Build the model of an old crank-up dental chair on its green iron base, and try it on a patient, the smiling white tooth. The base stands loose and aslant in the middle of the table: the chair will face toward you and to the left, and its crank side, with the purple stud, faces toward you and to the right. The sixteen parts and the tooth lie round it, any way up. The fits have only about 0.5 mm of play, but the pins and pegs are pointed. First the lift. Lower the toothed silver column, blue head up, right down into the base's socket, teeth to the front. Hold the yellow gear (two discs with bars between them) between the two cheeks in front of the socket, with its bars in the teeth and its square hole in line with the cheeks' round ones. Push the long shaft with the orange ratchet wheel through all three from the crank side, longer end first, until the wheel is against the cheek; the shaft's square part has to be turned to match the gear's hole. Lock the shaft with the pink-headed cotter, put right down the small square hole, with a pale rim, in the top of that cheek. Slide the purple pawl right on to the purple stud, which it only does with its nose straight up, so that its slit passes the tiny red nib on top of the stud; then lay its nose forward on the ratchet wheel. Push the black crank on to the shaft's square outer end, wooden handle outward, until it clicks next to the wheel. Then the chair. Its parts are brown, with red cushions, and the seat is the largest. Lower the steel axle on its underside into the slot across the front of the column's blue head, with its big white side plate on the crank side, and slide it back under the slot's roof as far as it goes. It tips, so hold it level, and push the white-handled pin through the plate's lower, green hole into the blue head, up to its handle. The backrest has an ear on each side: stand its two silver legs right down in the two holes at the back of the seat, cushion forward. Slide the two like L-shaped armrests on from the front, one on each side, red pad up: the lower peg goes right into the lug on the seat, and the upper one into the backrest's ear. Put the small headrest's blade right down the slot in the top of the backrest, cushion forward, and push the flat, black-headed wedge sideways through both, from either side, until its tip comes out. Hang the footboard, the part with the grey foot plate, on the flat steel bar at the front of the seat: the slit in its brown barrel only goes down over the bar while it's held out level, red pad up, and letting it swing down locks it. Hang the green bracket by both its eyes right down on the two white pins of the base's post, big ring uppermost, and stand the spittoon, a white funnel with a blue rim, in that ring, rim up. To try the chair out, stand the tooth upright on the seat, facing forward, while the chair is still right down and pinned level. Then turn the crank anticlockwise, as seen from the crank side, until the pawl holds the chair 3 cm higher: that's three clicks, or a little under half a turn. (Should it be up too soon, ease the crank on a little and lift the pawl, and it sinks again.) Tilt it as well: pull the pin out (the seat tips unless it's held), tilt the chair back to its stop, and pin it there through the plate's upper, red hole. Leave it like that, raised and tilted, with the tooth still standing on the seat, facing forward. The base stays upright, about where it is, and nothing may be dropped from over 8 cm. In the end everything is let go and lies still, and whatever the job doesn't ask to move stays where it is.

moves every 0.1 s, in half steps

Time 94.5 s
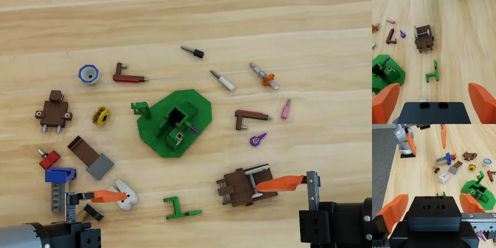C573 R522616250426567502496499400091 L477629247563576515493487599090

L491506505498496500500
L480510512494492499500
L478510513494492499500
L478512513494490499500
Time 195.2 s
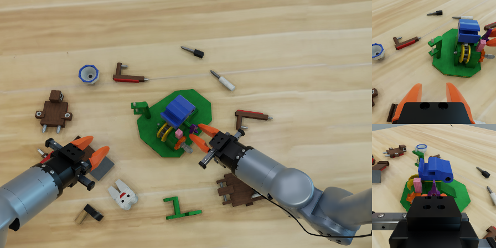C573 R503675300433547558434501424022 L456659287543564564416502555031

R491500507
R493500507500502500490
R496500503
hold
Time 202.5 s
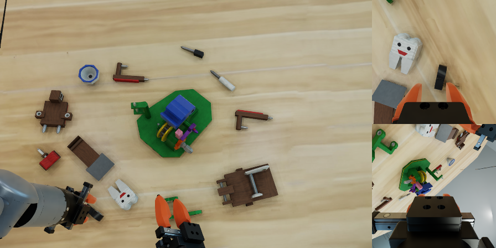C573 R490649261471547583576565490031 L449677257522598499540492591031

R495498493501496490500 L501504494498510502500
R495498493501496490500 L499506496498510504500
R493498493502496488500 L499508494496512503500
R493498495502496488500 L499508494496512501500
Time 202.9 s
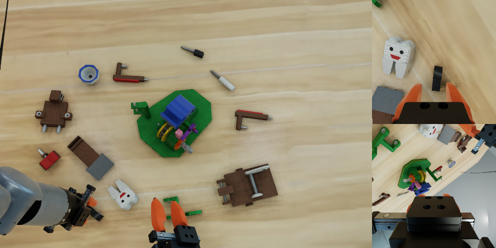C573 R489648260472548583581559493031 L449679256520598495548495588031

R493498495502496488500 L501508496496512501500
R497500496501496490500 L501506496496510503500
R496502498501496492500 L501506496496506501500
R496502501501498494500 L501508496498506500500
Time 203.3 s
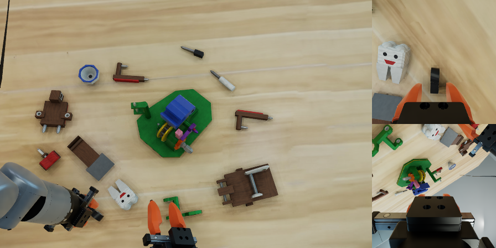C573 R488648259473549583585553496031 L449680255518598492554497584031

R494504503501500494500 L498510498498506502500
R495504505501500494500 L499510496496506501500
R497504506 L500508498
R499502504
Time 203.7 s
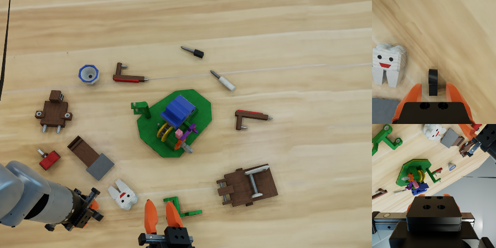C573 R486648260474550583586551497031 L449681254517598490556499583031

R502502502
R502502502
R502502502
R502502502
R502502502
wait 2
L500506498
L502512498
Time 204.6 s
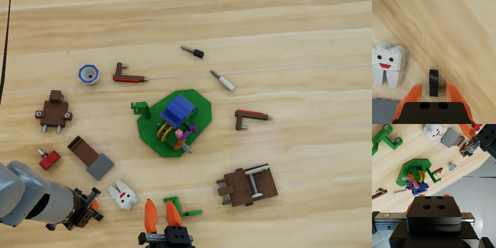C573 R487648260474550583586551496031 L450682255518598490556499583031

L502514498498500502500
L502512496
L502506498
L500506498
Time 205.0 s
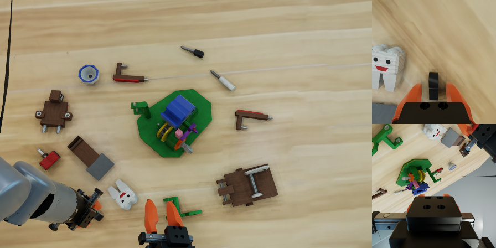C573 R487648260474550583586551496031 L450684254517598489556500583031

L502510498
L500510498
L500510498
L500510498
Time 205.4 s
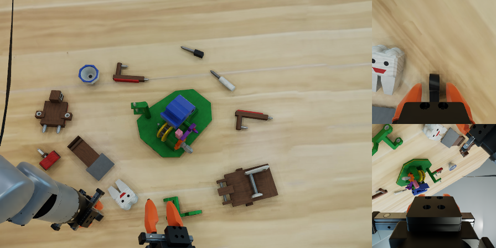C573 R487648260474550583586551496031 L450686255517598489556500583031

L500506498
L500506498
L502508498
L501510496
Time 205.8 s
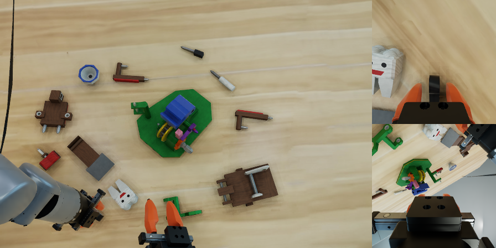C573 R487648260474550583586551496031 L450688254517598489556500583031

L501510496
L500510498
L500506498
L500502498500500502468
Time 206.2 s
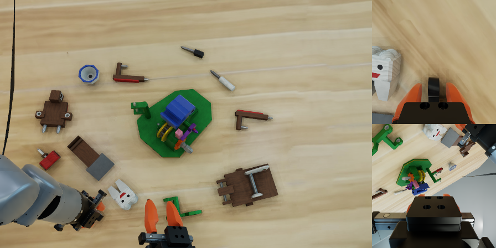C573 R487648260474550583586551496031 L450689254517598489556500583024

L500502498500500502468
L500500500500502500483
L500500500500500500487
L500500500500500500487
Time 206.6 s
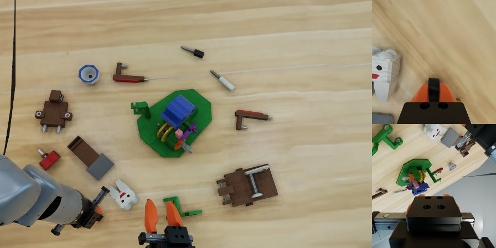C573 R487648260474550583586551496031 L450689254517598489556500583013

L500500500500500500487
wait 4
L500488500
L500476500
L501468504
